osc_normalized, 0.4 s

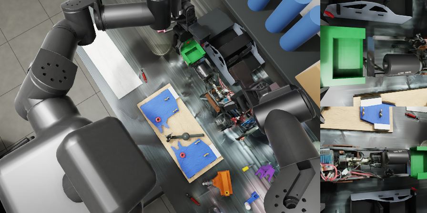R 484 -11 207, -1 34 -94, 100 1 -1, 107. L 486 261 143, 0 -35 -94, -100 -1 0, 84. Camera 157 -29 1026, 10 16 -98, 84 -55 0

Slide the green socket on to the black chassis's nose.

[0.000, 0.000, 0.000, 0.000, 0.000, 0.000, -1.00, 0.001, -0.088, -0.001, 0.000, 0.000, 0.000, 0.20]
